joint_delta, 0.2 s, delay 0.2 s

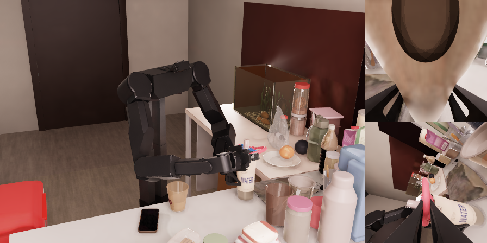R joints -38 18 29 -76 -107 6 66, 620 -27 241, 6 99 -9, 39 -11 -91, 13. L joints 19 -18 -62 89 31 38 9, 580 20 83, 94 -33 0, -33 -94 0, 76. Torso joints 35. Base. Camera 1376 -1250 896, -64 69 -34, 73 68 0

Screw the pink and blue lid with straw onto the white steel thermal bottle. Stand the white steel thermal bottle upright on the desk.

R500500499498498503501487 L500500500501500500500497 B500500500
